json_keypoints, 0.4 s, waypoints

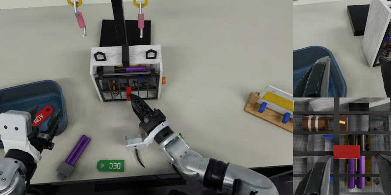R 339 21 86, 82 58 2, -2 0 100, 40. L 279 205 186, 91 -22 -35, -23 -97 0, 43. Camera 64 3 709, 41 -2 -91, -6 -100 0
{"right": {"points": [240.7, -48.3, 83.6, 339.4, 20.8, 55.5, 338.1, 21.0, 115.5]}, "left": {"points": [169.8, 230.7, 227.7, 271.9, 174.0, 185.7, 286.4, 235.3, 185.6]}}

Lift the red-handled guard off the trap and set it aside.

{"right": {"points": [257.2, -38.1, 79.7, 355.9, 30.4, 52.5, 355.7, 30.3, 107.8]}, "left": {"points": [169.9, 231.2, 227.5, 272.2, 174.6, 185.7, 286.7, 236.5, 185.7]}}
